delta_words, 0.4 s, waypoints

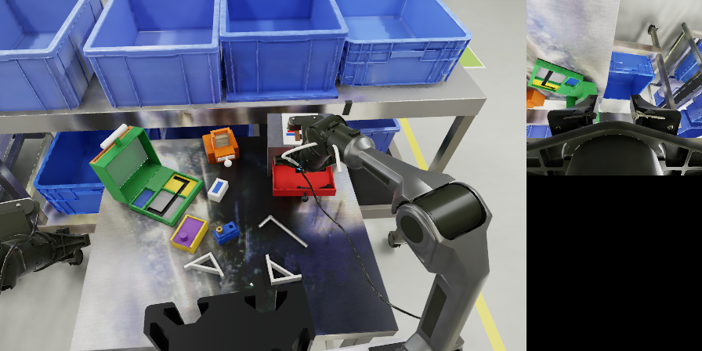R 103 630 574, -7 89 44, -99 -3 -11, 13. L -389 577 332, -17 76 62, -97 -1 -26, 43. Camera 739, 0 76 66, 100 0 0

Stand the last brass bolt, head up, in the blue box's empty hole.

R left 62 near 58 tipnear 18 cw 15 tipleft 23 close 13 L open 1
